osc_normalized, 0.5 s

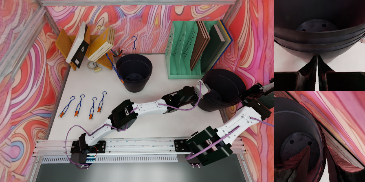R 211 -557 242, 69 -55 -47, -69 -70 -19, 29. L 248 -365 158, 35 -93 -15, -94 -35 0, 2. Camera -111 15 849, 50 0 -86, -1 -100 -1

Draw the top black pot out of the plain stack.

[-0.003, 0.001, -0.001, 0.000, 0.000, 0.000, 0.41, -0.001, 0.001, -0.004, 0.000, 0.000, 0.000, 0.96]
